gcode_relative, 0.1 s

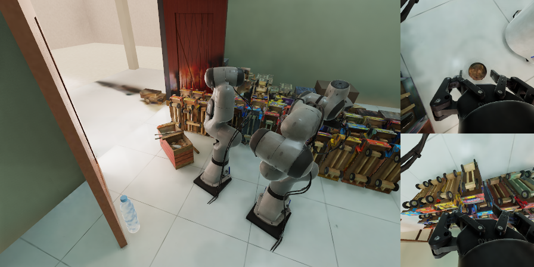R 350 -263 420, 50 -1 -86, 2 100 0, 88. L 190 293 29, -8 -45 -89, -99 17 0, 82. Camera -813 -302 980, 63 53 -56, 65 -76 0

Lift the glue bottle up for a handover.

T2 G91 G1 X2.8 Y0.8 Z19.2 A0.0 B0.0 C0.0 S81.9
